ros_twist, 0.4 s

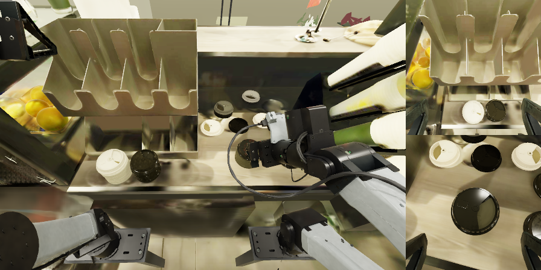R 225 -194 141, 66 16 -73, 24 -97 0, 98. L 207 289 439, 79 0 -61, 1 -100 0, 98. Camera -74 -3 548, 66 -2 -75, -1 -100 1

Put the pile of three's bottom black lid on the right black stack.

right_twist: {linear: {x: 0.000, y: -0.002, z: -0.023}, angular: {x: -0.02, y: 0.05, z: -0.02}}
right_gripper: {position: 0.098}
left_twist: {linear: {x: 0.000, y: 0.000, z: 0.000}, angular: {x: 0.00, y: 0.00, z: 0.00}}
left_gripper: {position: 0.098}
